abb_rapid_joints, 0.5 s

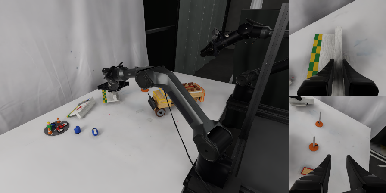R joints -13 42 -33 28 39 -56, 237 -289 249, 81 11 -57, 32 -90 28, 27. L joints -12 149 -124 -41 35 52, 609 68 61, 53 -49 -69, -66 -75 3, 16. Camera -47 715 497, 50 -73 -47, -83 -56 0
T_ROB_R: MoveAbsJ [-13.1,41.9,-33.4,28.3,39.1,-56.3], vmax, fine, tool0;
T_ROB_R: g_MoveTo 27.1;
T_ROB_L: MoveAbsJ [-12.1,148.8,-124.2,-40.5,35.3,52.4], vmax, fine, tool0;
T_ROB_L: g_MoveTo 15.6;

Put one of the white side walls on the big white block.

T_ROB_R: MoveAbsJ [-6.2,45.9,-33.4,13.3,29.8,-52.7], vmax, fine, tool0;
T_ROB_R: g_MoveTo 24.8;
T_ROB_L: MoveAbsJ [-15.1,139.3,-119.4,-44.6,39.4,53.4], vmax, fine, tool0;
T_ROB_L: g_MoveTo 0.0;
